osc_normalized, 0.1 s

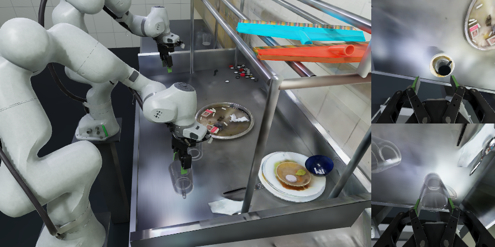R 357 -101 118, -5 -8 -100, 25 -97 7, 76. L 358 581 216, 10 -2 -100, 26 -96 4, 87. Camera 284 -774 850, 11 79 -61, 99 -13 1

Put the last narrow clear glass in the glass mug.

[0.000, 0.000, 0.000, 0.000, 0.000, 0.000, 0.18, 0.000, 0.000, 0.000, 0.000, 0.000, 0.000, -0.99]
